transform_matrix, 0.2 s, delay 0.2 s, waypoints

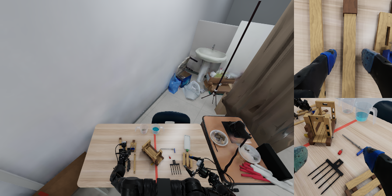R 232 -237 184, 62 75 -22, 77 -64 0, 79. L 379 290 16, 65 9 -75, 14 -99 0, 37. Camera -109 75 1221, 70 2 -71, 3 -100 1
right matrix: 0.137 0.772 0.621 0.232 0.172 -0.636 0.753 -0.237 0.976 0.003 -0.220 0.184; gripper: 0.079
left matrix: 0.747 0.144 0.649 0.379 0.110 -0.990 0.094 0.290 0.656 0.001 -0.755 0.016; gripper: 0.037

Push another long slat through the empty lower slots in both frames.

right matrix: 0.138 0.771 0.622 0.233 0.166 -0.637 0.752 -0.238 0.976 -0.001 -0.216 0.184; gripper: 0.080
left matrix: 0.744 0.138 0.653 0.383 0.107 -0.990 0.088 0.291 0.659 0.004 -0.752 0.013; gripper: 0.000
